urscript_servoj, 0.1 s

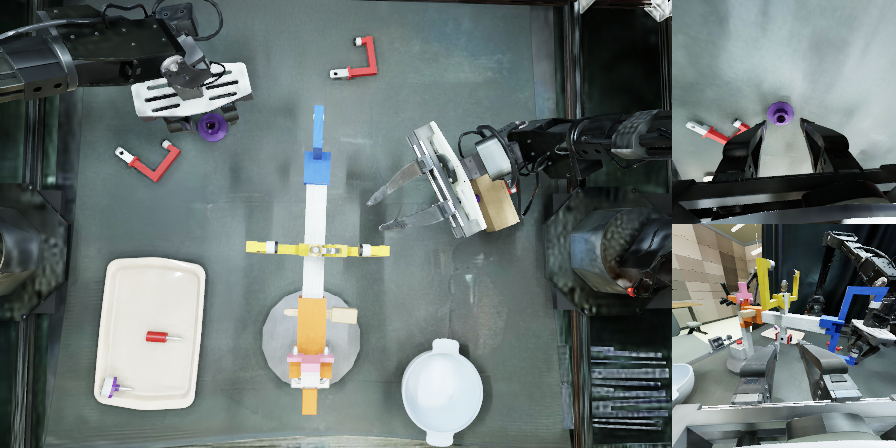R joints -39 16 55 -64 -89 15, 47 -87 156, -45 89 11, 89 45 4, 27. L joints 35 14 21 -2 53 -69, 197 157 29, -2 -1 -100, 23 -97 0, 50. Camera -3 -2 699, 7 -5 -100, 0 -100 5
servoj([-0.6788, 0.2829, 0.9609, -1.1220, -1.5482, 0.2543]) # right
rq_move(156) # right
servoj([0.6044, 0.2507, 0.3616, -0.0299, 0.9333, -1.2011]) # left
rq_move(70) # left

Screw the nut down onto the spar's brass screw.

rq_move(153) # right
servoj([0.6039, 0.2616, 0.3705, -0.0117, 0.9226, -1.1995]) # left
rq_move(68) # left
